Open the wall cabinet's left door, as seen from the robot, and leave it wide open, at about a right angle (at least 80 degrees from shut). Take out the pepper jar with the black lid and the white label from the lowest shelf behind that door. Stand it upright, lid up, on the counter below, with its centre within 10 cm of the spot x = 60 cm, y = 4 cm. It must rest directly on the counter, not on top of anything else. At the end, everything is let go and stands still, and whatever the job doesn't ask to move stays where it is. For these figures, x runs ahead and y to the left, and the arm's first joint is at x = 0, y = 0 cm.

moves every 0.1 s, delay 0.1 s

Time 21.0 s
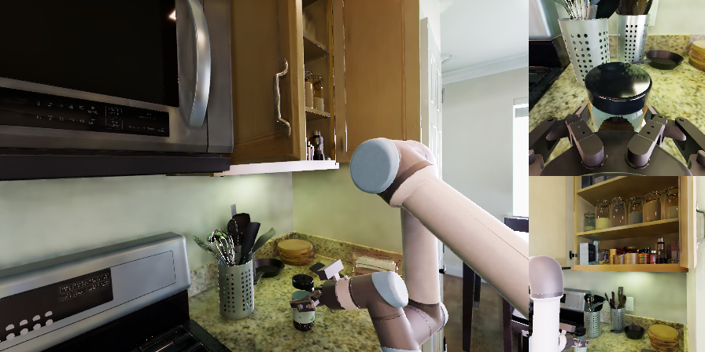C502 R519605434434542563569500572081

R522479479
R533469469
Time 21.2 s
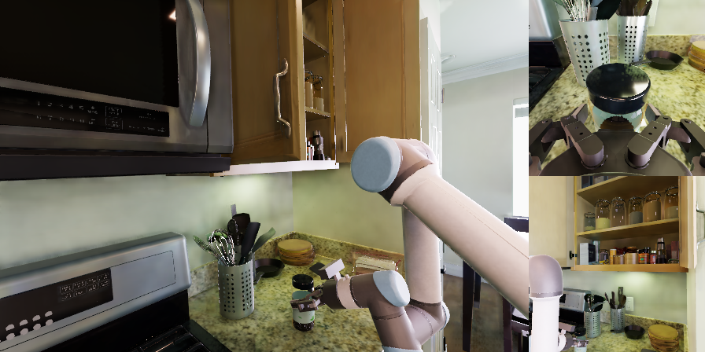C502 R520604433434542563569500572085

R539462463
R542459459
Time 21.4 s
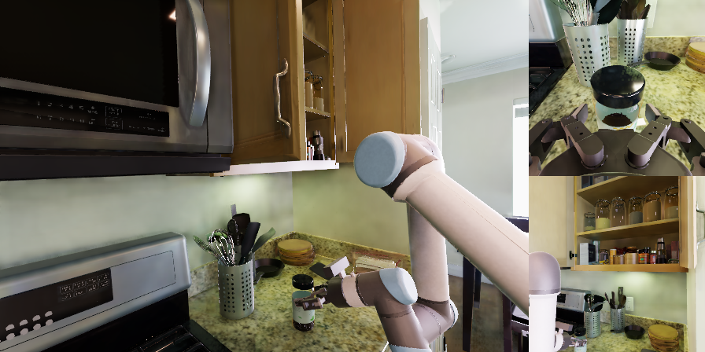C502 R523600430434542563569500572085

R536465465
R529471471
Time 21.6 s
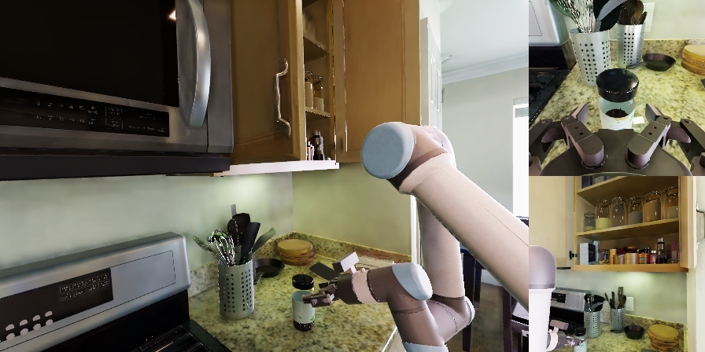C502 R528596425434542563569500572085

R519481481
R511489488
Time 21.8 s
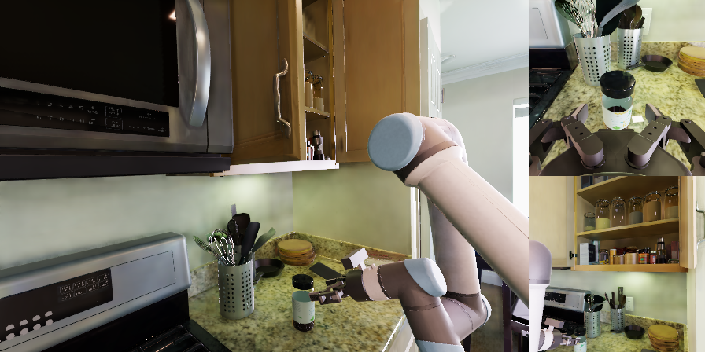C502 R532592421434542563569500572085

R506494494
R503497497
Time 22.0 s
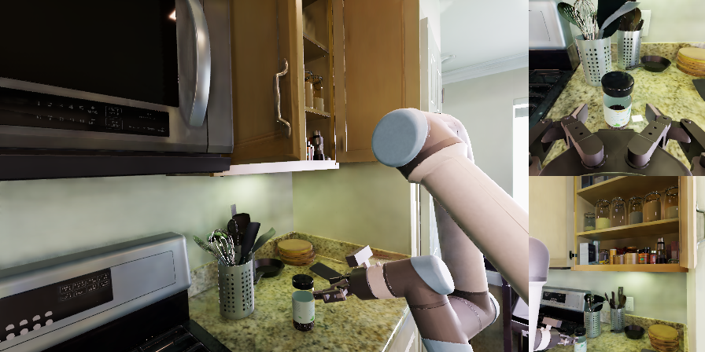C502 R534590420434542563569500572085

R502498498
hold
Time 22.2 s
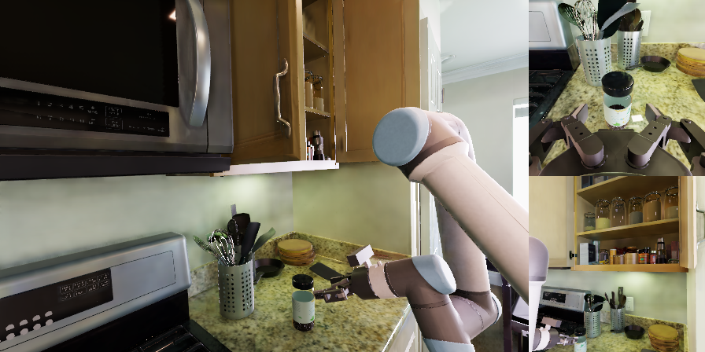C502 R534590419434542563569500572085

hold
hold
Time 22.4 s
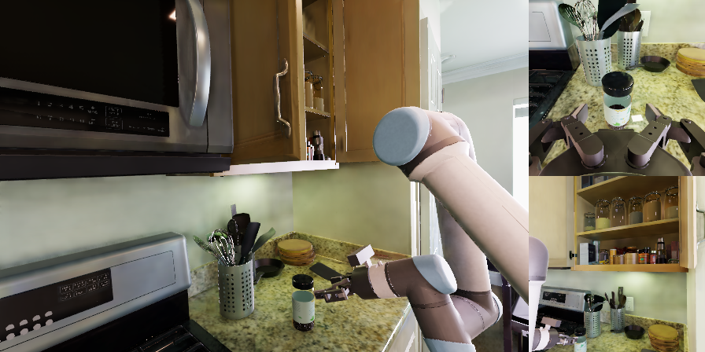C502 R534590419434542563569500572085

hold
hold
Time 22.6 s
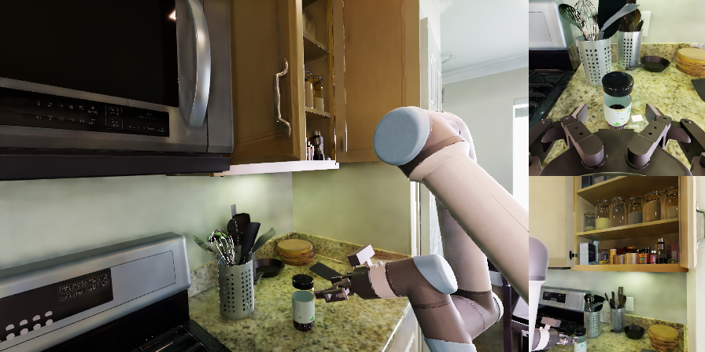C502 R535589419434542563569500572085

hold
hold
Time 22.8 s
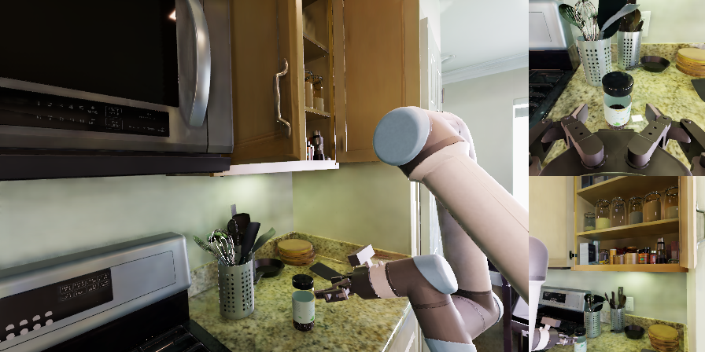C502 R535589419434542563569500572085

hold
hold
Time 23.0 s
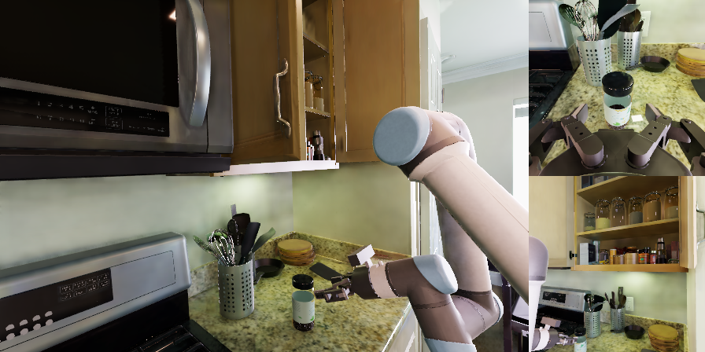C502 R535589419434542563569500572085

hold
hold
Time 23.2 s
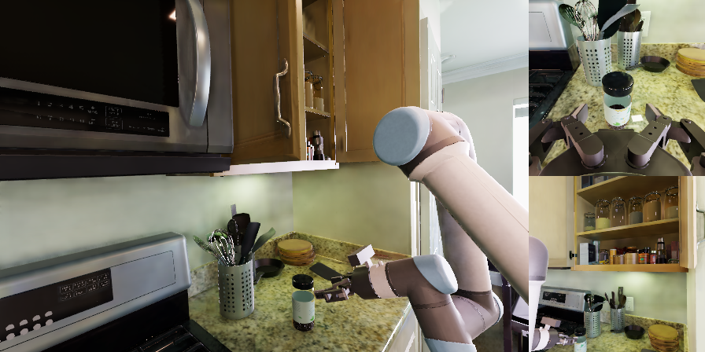C502 R535589419434542563569500572085

hold
hold
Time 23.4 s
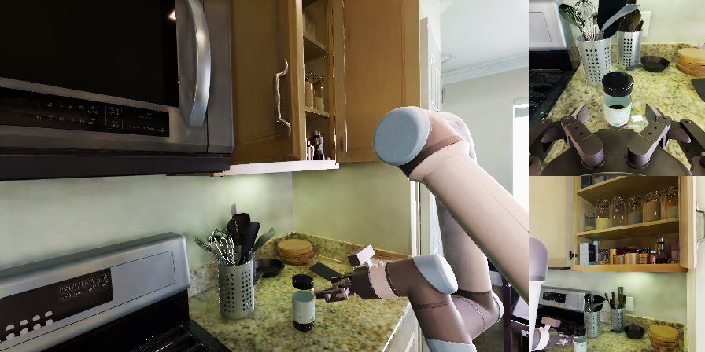C502 R535589419434542563569500572085

hold
hold
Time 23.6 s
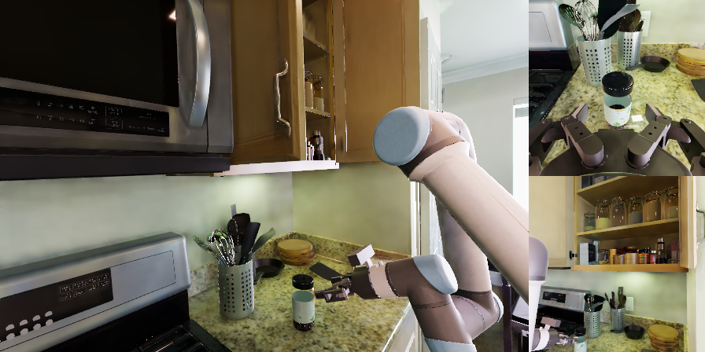C502 R535589419434542563569500572085

done
